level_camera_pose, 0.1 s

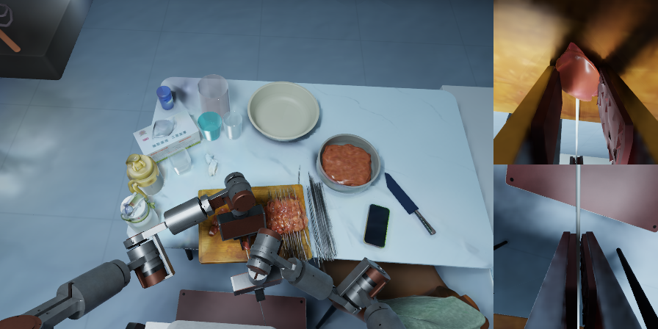R 31 1218 198, 0 100 0, -97 0 -25, 2. L -4 1215 338, 10 92 -37, 97 0 26, 18. Camera 1258, 0 88 47, 100 0 0
R508804300500600500403500475002 L499804335510592463597500526018

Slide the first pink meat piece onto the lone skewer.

R507804301500600500403499476000 L499804335510592463597500526014
